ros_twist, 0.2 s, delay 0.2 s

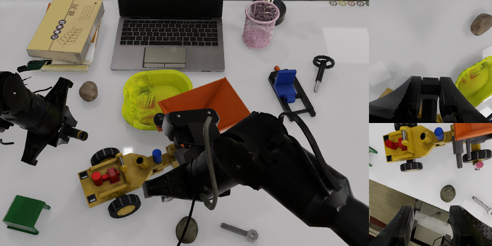R 245 -40 189, 18 33 -93, 29 -92 -27, 41. L 407 188 116, 32 -17 -93, 86 -37 36, 18. Camera 6 -37 726, 56 -1 -83, -1 -100 0

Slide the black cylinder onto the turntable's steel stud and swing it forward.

right_twist: {linear: {x: -0.039, y: 0.064, z: 0.053}, angular: {x: -0.05, y: -0.26, z: -0.16}}
right_gripper: {position: 0.041}
left_twist: {linear: {x: -0.089, y: -0.076, z: 0.041}, angular: {x: -0.39, y: 0.17, z: 0.16}}
left_gripper: {position: 0.000}
